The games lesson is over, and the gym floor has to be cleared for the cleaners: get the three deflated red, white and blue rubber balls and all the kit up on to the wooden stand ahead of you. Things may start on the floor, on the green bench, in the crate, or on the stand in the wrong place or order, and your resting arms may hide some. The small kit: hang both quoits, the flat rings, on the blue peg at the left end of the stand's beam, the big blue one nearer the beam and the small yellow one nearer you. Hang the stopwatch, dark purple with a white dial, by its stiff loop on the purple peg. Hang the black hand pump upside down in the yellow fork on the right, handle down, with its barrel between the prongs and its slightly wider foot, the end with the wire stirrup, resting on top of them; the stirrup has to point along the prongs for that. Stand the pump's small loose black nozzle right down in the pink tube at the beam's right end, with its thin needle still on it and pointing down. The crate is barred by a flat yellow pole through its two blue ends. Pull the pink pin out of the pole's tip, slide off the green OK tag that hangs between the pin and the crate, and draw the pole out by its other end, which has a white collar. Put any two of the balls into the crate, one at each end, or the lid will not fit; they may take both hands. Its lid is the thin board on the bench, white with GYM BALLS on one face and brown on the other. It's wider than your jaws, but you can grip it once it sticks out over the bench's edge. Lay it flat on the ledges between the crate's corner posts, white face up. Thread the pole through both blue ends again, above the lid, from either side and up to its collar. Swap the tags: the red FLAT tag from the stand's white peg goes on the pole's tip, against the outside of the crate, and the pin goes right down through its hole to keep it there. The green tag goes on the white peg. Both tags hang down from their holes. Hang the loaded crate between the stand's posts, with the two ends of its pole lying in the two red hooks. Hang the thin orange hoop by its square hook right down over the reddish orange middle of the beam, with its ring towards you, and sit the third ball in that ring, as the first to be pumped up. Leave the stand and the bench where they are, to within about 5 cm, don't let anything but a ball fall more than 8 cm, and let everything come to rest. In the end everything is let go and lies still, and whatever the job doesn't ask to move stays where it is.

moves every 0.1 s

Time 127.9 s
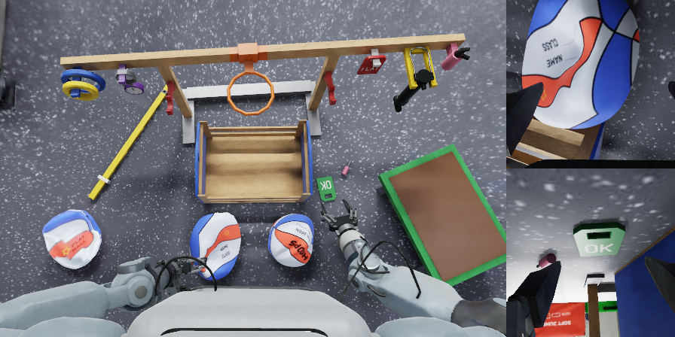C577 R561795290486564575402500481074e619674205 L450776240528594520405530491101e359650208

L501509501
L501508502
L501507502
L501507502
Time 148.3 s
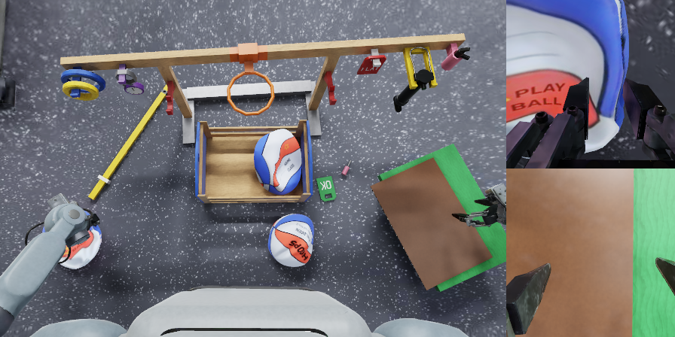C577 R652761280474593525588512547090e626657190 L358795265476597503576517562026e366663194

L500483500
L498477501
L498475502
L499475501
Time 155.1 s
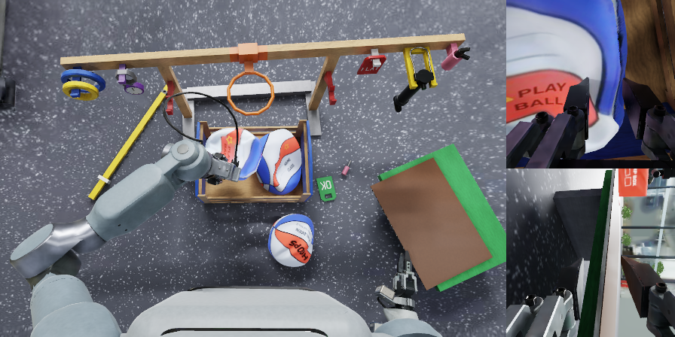C577 R611772247519521596504402520034e576675144 L474771308521597513476518405026e390686238

L493536500e512515488
L494532499
L495521501
L497517501
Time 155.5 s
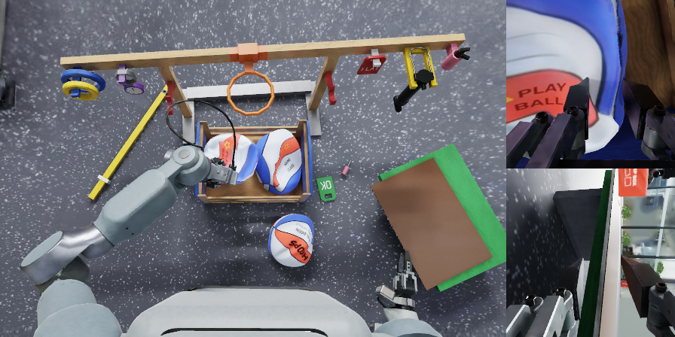C577 R611772247519521596504402520034e577675144 L471782307521597513476518404026e393690235

Re506497500 L499516502
Re506497500 L498515501
L499512500
L500510500e507507495
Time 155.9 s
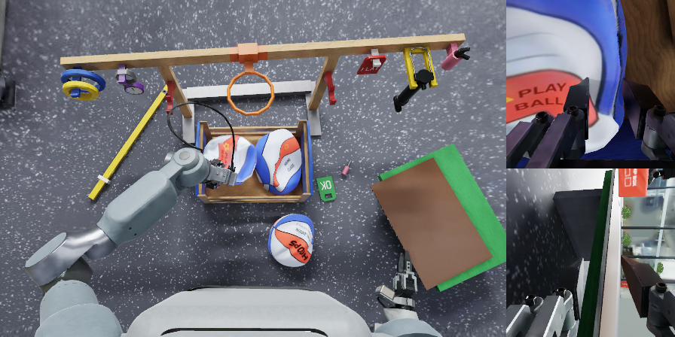C577 R611772247518521596503402520034e578675144 L470788308521597513476518404026e395691234

L501508500e508507496
L502507500
L502508500
L502508499
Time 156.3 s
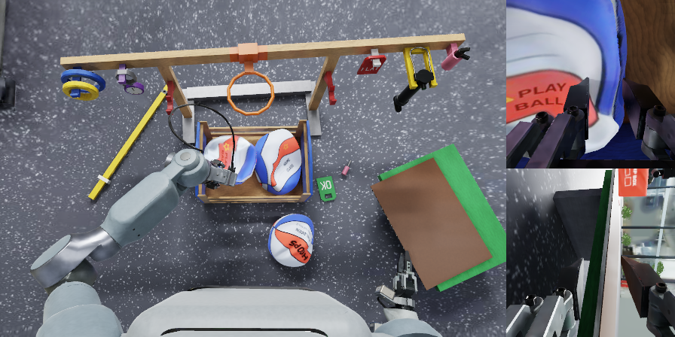C577 R611772247519521596504402520034e578674144 L470790308521597513477518404026e396693233

L502508498
L502506497
L502504496
L502502496
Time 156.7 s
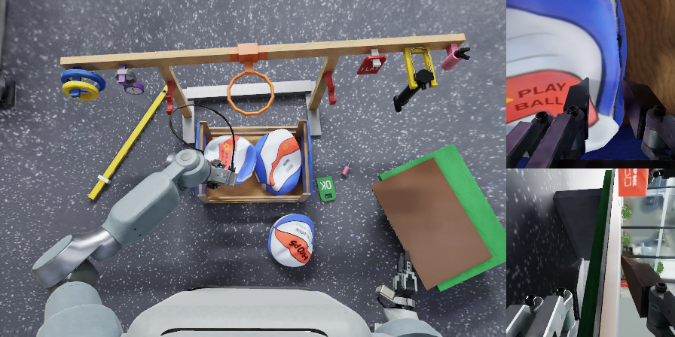C577 R611772247519521596504402520034e578674144 L470792309521597514477519404026e397693233

L502502496
L502502497
L502501498
hold
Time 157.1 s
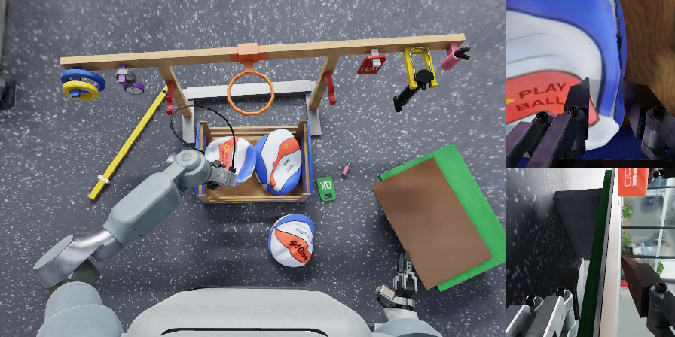C577 R611772247519521596504402520034e578675144 L471792308521597513477518404026e397694233

hold
hold
R502499506503500500500 L500500499499500500530
R503498512506501499500 L500500499499500500530
R503500518509501498500 L499500501500499500525
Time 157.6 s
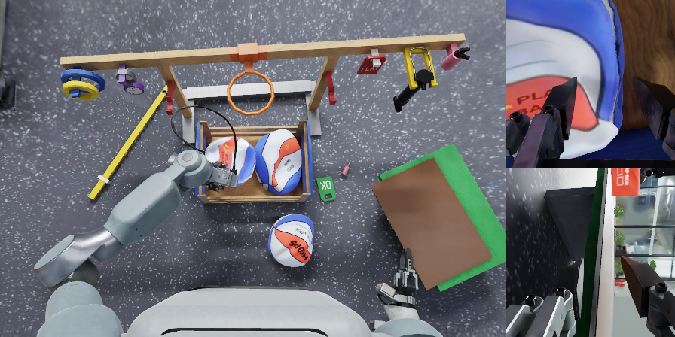C577 R612771250519514597502401514034e578678147 L472792307522597512476517404051e398694233

R503501518510500498500 L497499504501499500508
R504503518509500498500 L497499503
R504503517509500498500 L498500501
R501503511505500500466 L497490500
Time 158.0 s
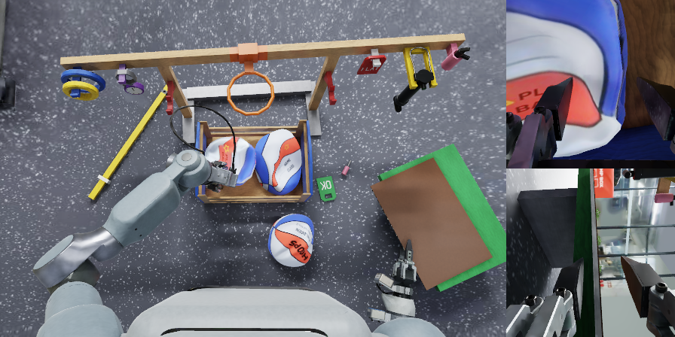C577 R613771257519500598499400500028e577687156 L471792307521597512477517404055e397693233

R501504504501500501466 L496480499
R500502499500500500478 L495474499
L497473498
L497472498
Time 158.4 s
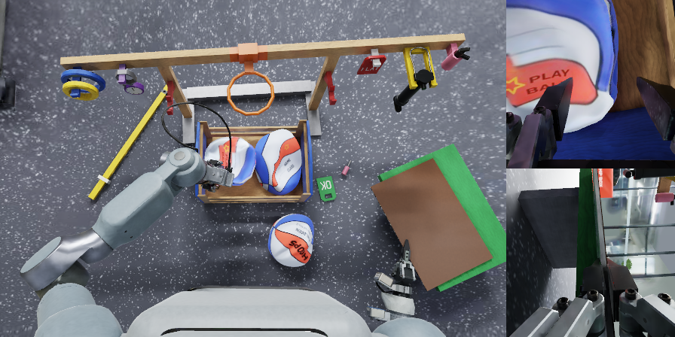C577 R613772257519500598500400500005e577688157 L468783306521597512477517404055e392691232

L497472498
L497468498e491495496
L496464498e490494496
L499475499
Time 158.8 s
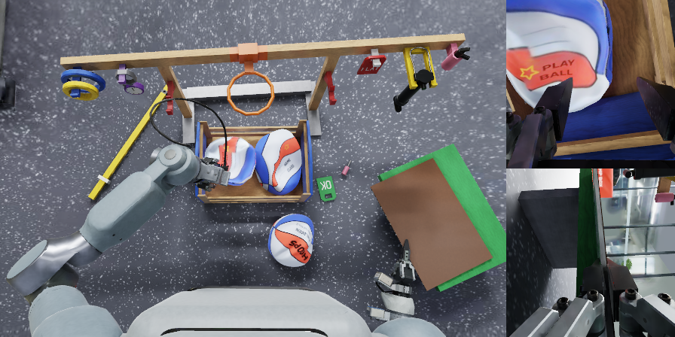C577 R613772257519500598500400500005e577688157 L466771305521597512477517404055e388688231

R500493501 L499476498
R500487500 L498472496
R501484500 L497470499
R502481500 L498473499
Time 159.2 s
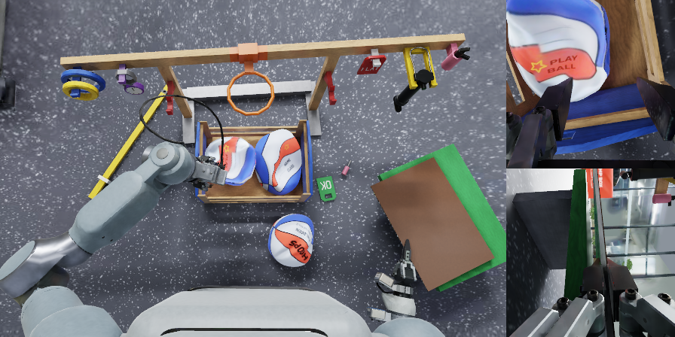C577 R612768257519501598500400501005e577685154 L465761303521597512477517404055e385685231

R502478501 L498474497
R502481500 L499483499
R502486500 L500493501
R502489501 Le496494505
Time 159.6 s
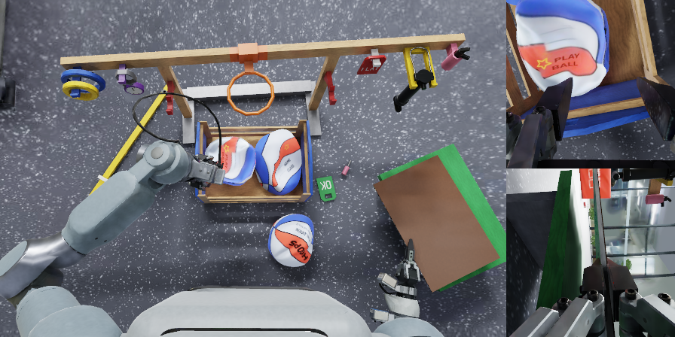C577 R612763257519500598500400501005e577681150 L465756303521597513477517404055e383683231

R502490501 Le496493506
R502490501
R502492500
R503495500
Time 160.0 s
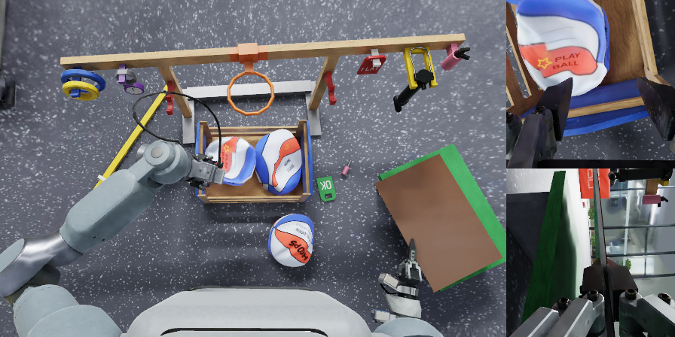C577 R612760257519500598500400500005e578679148 L464756303521597513477518404055e382682232

R503497500
R503498500
R502498500
R502498500
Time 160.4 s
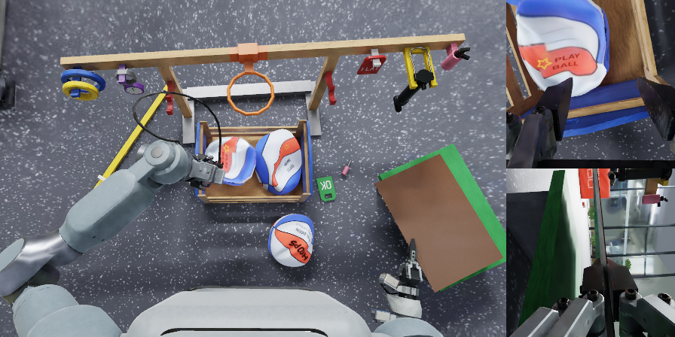C577 R613759257519500598500400500005e578679148 L464756303522597513477518404055e382681232

R502498500
hold
hold
hold
hold
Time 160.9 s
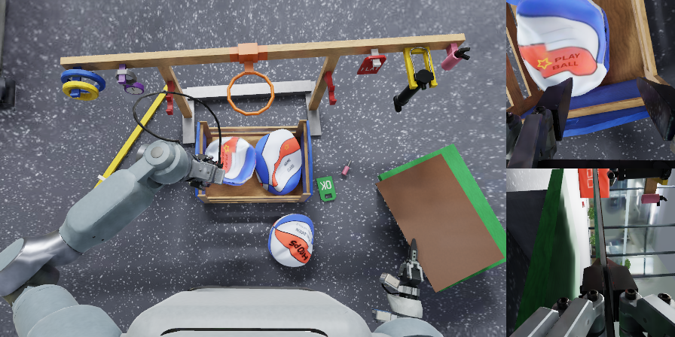C577 R613759257519500598500400500005e578679148 L464756303522597513477518404055e382681232

R500492509497499504496 L501495499503503498479
R501483518495498508496 L501490497506505496479
R500472525495497510496 L500487494507507494485
R499471528494496511496 L501486494508508494500
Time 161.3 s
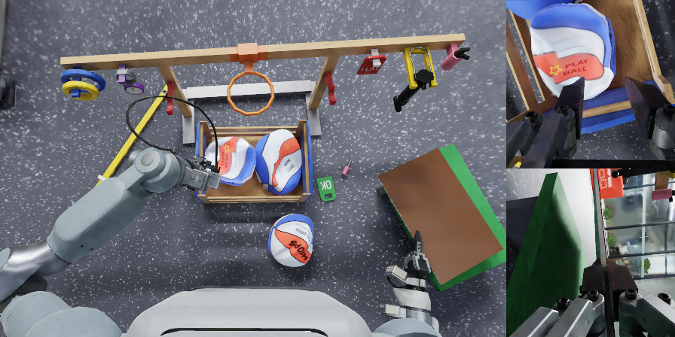C577 R614754264517511598512401509005e583671144 L465752302529594519471528408035e377678226

R498472526495496510496 L499486495508507494500
R498471526495496509496 L501486493507507494500
R498472526493496510496 L499486494508507494500
R498471527494496510496 L501486494508508494500
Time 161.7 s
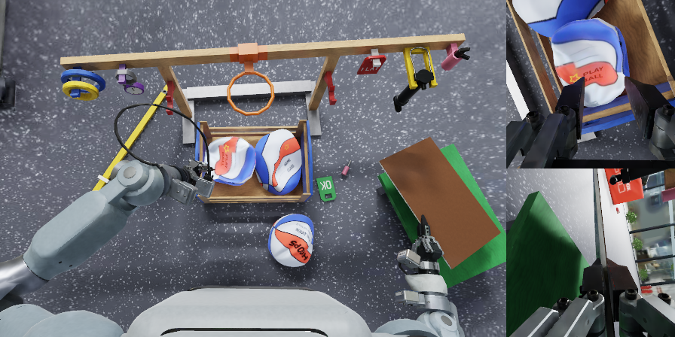C577 R615744274510524597526406520005e591661142 L465745300539588527465541416034e370671218

R496470527494496511496 L499486493508508494500
R495471526493495512496 L500485493509508493500
R495474521495496509496 L499488494507507495500
R490473519494496511496 L500486492508508494500
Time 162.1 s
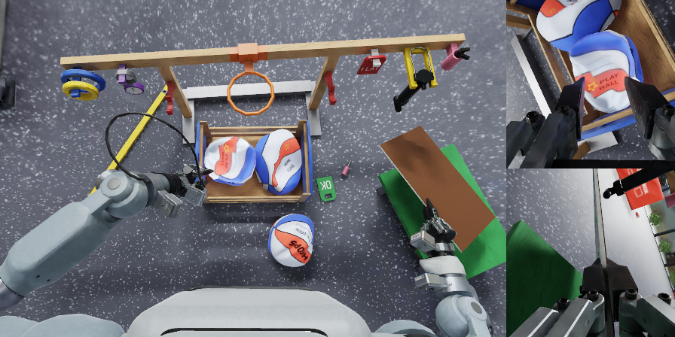C577 R613734284501534594540414531005e599652143 L466739298550580533460555427034e364661212

R485474517491496515496e523472507 L501481493511510492500
R478470515492496515496 L498481490511511492500
R473473509492497515496 L498481491511512491500
R469477503491497515496 L498483491511512491500
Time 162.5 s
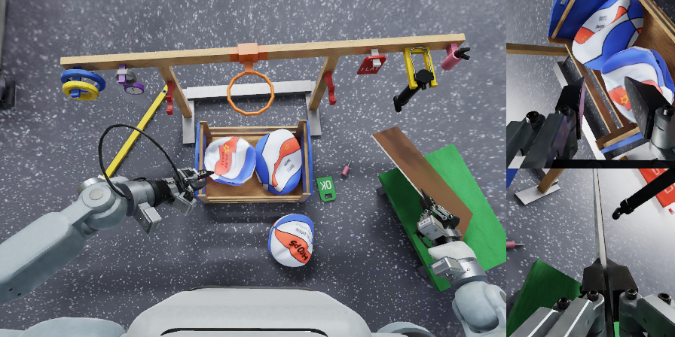C577 R604724288488546588557431544005e606642145 L467729295567565536458573445034e358648207

R469477502492497515496 L496486492511510492500
R468478501492498515496 L495488491511510493500
R469479500492498515496 L495490490511511493500
R468479501492497515496 L495492491511511492500
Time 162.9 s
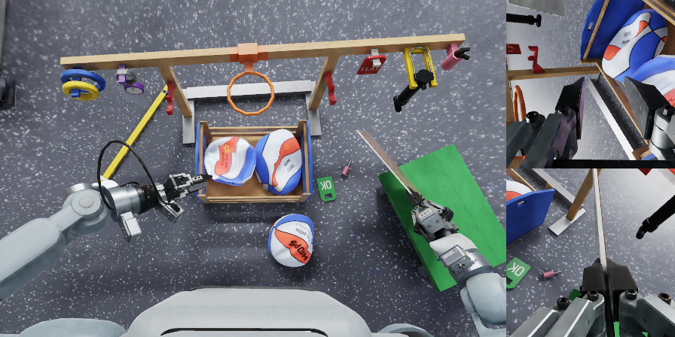C577 R592716288475553581570452553005e608635146 L467722292580550534461586467034e356639206

R470479501492498515496 L495494491511511492500
R470478501492498515496 L494496491511511493500
R469479500492497515496 L494496491511511493500
R469480501493497516496 L495496492511511493500
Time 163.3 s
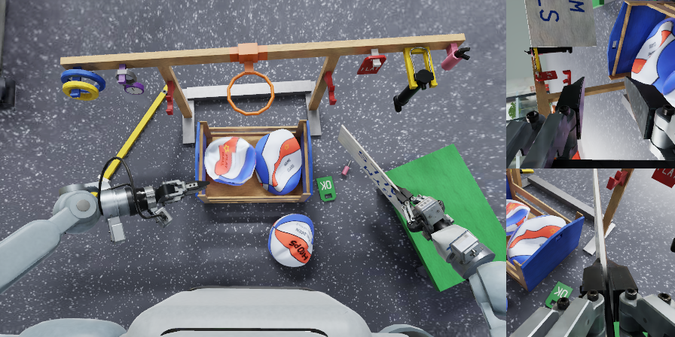C577 R579709288460555573577477559005e611633148 L466718287590534527467594490034e357641205

R470481501492498516496 L495496492511511492500
R472483502492499517496 L495495493511510492500
R473484503494499517496 L495495494511510493500
R477490504494499517496 L496494494511511492500
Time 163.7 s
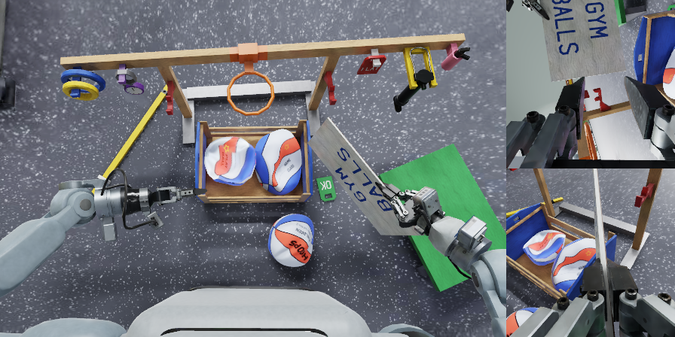C577 R567702288445551566579504561005e614634152 L466714282597519515479597512034e358648206

R479495504494500518496 L496493495511511492500
R481498504494501519496e508513512 L496492497511510492500e506516513
R481499504493501519496 L498490499512511492500e506515516
R481499505494501519496 L500487503511511493500
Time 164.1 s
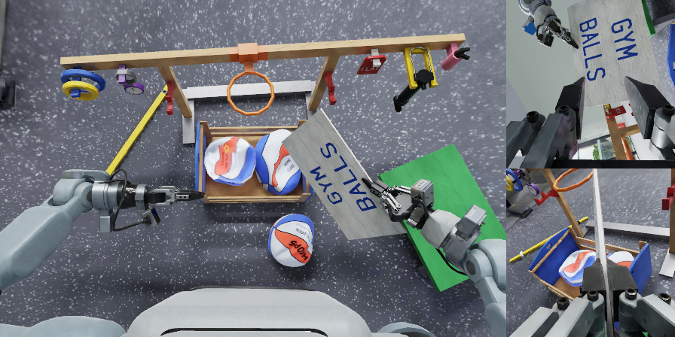C577 R559700290434541563575531558005e618638158 L466709279600506499495595532034e361655210

R481499504494500518496 L502483507510511492500
R481499504493499518496 L502485508508509494500
R480498505493498519496 L501489509506506495500e505506520
R479498504493496518496 L500494506503503498500e501497515
